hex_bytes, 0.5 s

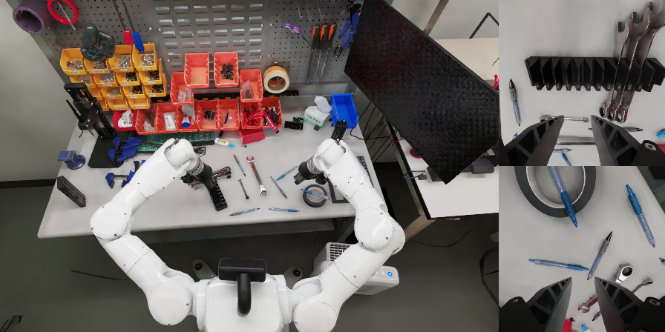R 208 1080 629, -27 94 23, -65 0 -76, 24. L -157 1101 615, 32 94 14, -41 0 91, 29. Camera 1216, 0 85 53, 100 0 0

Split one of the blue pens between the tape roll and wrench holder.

9207967B081CA4C66BB72800800800800800800A9B
